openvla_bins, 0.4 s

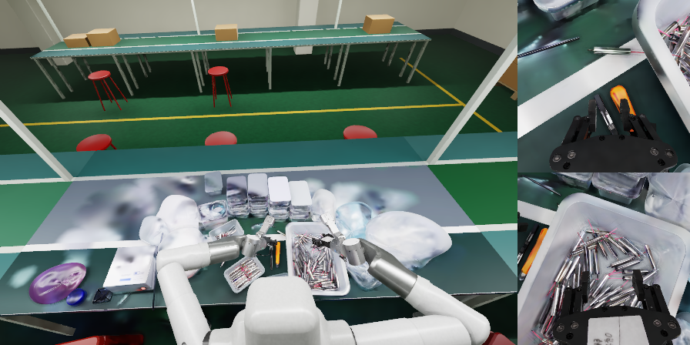R 289 310 1036, -22 8 97, 93 -29 24, 50. L 69 359 1163, 42 16 89, 86 25 -45, 28. Camera 1161, -3 -69 -72

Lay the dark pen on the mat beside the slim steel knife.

128 128 128 128 128 128 181 113 105 155 147 165 168 101
